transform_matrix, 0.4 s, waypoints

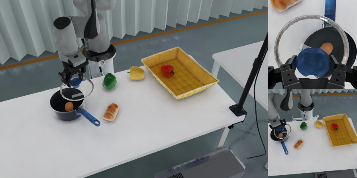R 479 -281 195, -1 0 -100, 33 -94 -1, 58. Camera 1455 -422 1050, -65 31 -69, 43 90 0
matrix: 0.944 0.330 -0.009 0.479 0.330 -0.944 0.003 -0.281 -0.007 -0.005 -1.000 0.195; gripper: 0.058

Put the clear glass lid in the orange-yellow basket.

matrix: 0.945 0.328 -0.005 0.508 0.328 -0.945 -0.002 -0.136 -0.006 0.001 -1.000 0.162; gripper: 0.018
